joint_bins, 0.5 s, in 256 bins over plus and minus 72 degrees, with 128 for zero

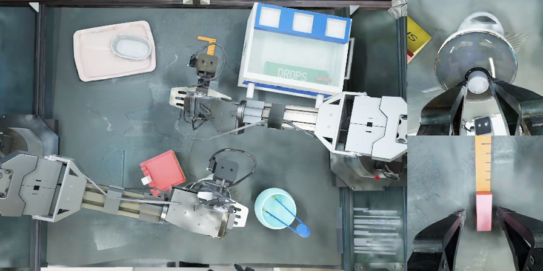R joints -13 31 -2 -17 60 97, 146 -16 18, 25 -4 -97, -17 -99 -1, 39. L joints -13 38 -29 0 81 -90, -130 -36 89, 0 2 -100, -26 -97 -1, 24. Camera 1 -1 861, 6 -3 -100, 0 -100 3

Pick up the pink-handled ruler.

128 128 128 128 128 128 153 128 128 128 128 128 128 40
